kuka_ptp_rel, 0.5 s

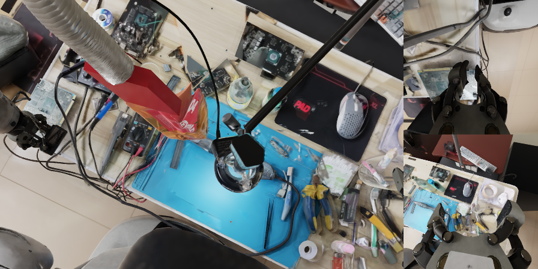R joints -77 -52 110 -125 -37 -5 79, 457 -332 328, 78 25 -58, 30 -95 -1, 121. L joints 81 0 -39 -91 96 -37 27, 193 463 33, -3 -37 -93, -100 8 0, 13. Camera 217 29 1153, 14 7 -99, 43 -90 0

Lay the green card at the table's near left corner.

L: PTP_REL {A1 -0.24, A2 -1.99, A3 -0.05, A4 1.54, A5 1.32, A6 -0.26, A7 0.09}
L: GRIP(0.0)
